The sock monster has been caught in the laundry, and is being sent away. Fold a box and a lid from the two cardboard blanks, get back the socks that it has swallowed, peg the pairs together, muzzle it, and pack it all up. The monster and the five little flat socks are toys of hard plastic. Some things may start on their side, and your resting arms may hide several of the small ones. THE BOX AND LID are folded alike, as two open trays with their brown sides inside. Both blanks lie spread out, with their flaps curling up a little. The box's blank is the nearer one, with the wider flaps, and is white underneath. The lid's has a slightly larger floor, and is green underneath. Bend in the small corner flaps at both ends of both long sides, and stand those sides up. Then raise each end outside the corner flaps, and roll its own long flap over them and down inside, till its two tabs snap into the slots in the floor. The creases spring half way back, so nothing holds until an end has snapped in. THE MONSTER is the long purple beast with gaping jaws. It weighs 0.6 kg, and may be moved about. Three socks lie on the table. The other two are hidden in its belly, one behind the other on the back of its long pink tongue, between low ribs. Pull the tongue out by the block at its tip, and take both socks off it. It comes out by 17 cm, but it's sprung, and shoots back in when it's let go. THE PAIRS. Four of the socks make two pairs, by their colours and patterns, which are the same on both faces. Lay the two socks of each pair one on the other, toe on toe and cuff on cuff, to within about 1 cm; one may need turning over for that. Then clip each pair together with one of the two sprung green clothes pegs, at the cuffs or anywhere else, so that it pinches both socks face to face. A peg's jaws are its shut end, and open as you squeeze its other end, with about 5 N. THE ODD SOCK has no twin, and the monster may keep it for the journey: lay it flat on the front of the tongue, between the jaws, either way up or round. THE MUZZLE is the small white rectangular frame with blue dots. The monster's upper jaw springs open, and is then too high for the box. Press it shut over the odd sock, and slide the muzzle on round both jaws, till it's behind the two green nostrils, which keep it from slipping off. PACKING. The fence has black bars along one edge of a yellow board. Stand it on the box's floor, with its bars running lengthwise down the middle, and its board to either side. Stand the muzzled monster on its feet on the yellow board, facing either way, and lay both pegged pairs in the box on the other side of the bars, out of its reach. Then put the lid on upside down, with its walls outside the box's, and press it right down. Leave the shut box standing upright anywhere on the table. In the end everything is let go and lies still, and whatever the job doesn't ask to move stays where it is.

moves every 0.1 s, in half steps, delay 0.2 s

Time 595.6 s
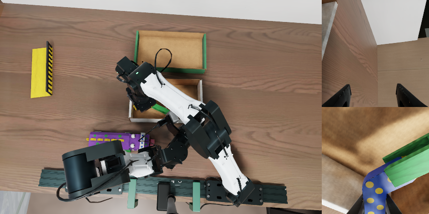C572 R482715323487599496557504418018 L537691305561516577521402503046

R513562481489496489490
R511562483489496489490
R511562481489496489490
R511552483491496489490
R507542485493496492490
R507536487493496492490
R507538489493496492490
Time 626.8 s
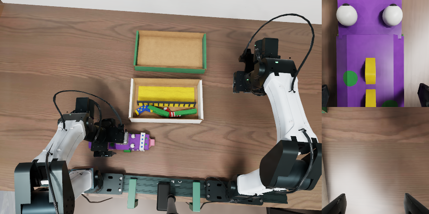C572 R574693334501597524600500496056 L460722289541591496498497400089

L502498504
L502498504
L502498504
L500498504
L500498504
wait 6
L500498500500500500460
L500498500500500500460
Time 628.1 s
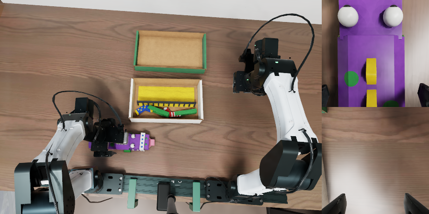C572 R574693334501597524600500496056 L460722289542591497497498400089

L500498500500500500460
L500498500500500500460
L500498500500500500460
L500498500500500500460
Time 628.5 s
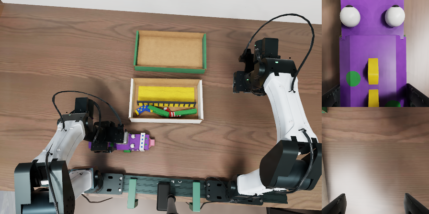C572 R574693334501597524600500496056 L460722289542591497497498400062

L500470500
L500442502
L503414510
L505398538516500499490
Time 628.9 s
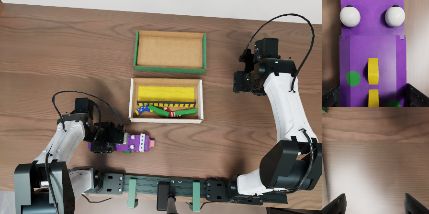C572 R574693334501597524600500496056 L460721287542591494497494400062

L520400559516498495490
L536408566508498493490
L553430575501498492490
L565446578495494490490
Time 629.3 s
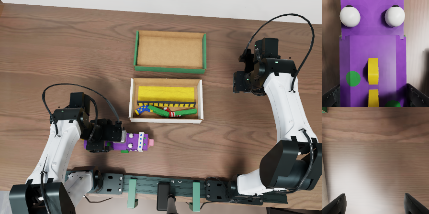C572 R574693334501597524600500496056 L460709289540591495497496400062

L563460568493492490490
L567460570493490488490
L569458578495492486490
L567458576497492486490
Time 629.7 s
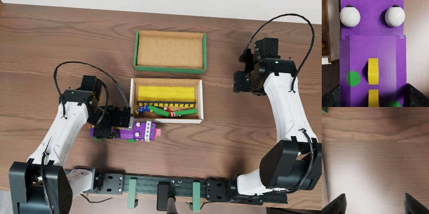C572 R574693334501597524600500496056 L467704298540591490495491401062

L571458575497492484490
L575456575495494484490
L573458569495494484490
L575456569495494484490
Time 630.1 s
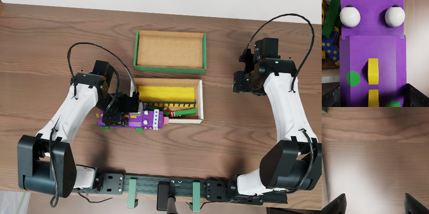C572 R574693334501597524600500496056 L474702308541590487497488401062

L577454565493494484490
L574456563493496484490
L577456565495496484490
L579454565493496484490
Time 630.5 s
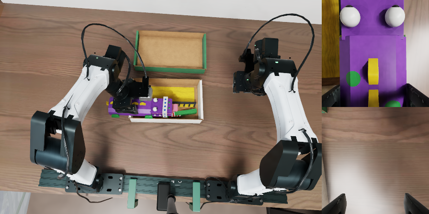C572 R574693334501597524600500496056 L482699319543589484497484401062

L576456559493496484490
L576454557495496484490
L572454551495496484490
L569456547495496484490
